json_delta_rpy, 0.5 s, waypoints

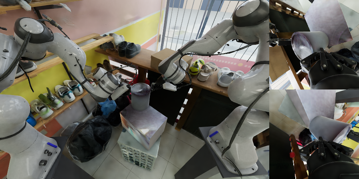R 455 -165 -51, 9 57 -82, -29 80 53, 0. L 414 16 -50, 14 -57 -81, -19 79 -59, 0. Camera -235 0 624, 73 -3 -69, -6 -100 -2

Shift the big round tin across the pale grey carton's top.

{"right": {"position": {"x": -8.4, "y": 27.6, "z": 22.2}, "rotation": {"roll": 3.9, "pitch": 0.7, "yaw": 2.9}}, "left": {"position": {"x": 2.9, "y": -27.3, "z": 27.8}, "rotation": {"roll": -4.5, "pitch": -0.5, "yaw": -0.9}}}
